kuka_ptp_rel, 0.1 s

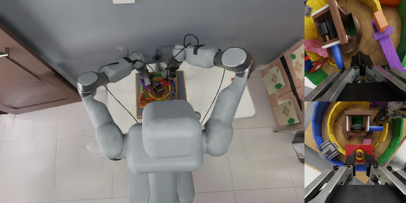R joints 51 68 -112 84 50 0 -51, 472 -75 202, -10 21 -97, 86 51 2, 18. L joints -18 -63 74 -73 -1 -32 61, 471 30 119, -17 -30 -94, -29 93 -24, 0. Camera -43 50 1316, 31 -1 -95, -5 -100 0

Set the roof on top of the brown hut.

R: PTP_REL {A1 -0.21, A2 -0.07, A3 0.13, A4 0.02, A5 0.36, A6 0.05, A7 -0.04}
R: GRIP(0.0)
L: PTP_REL {A1 0.03, A2 -0.02, A3 0.01, A4 -0.06, A5 0.03, A6 0.08, A7 -0.03}
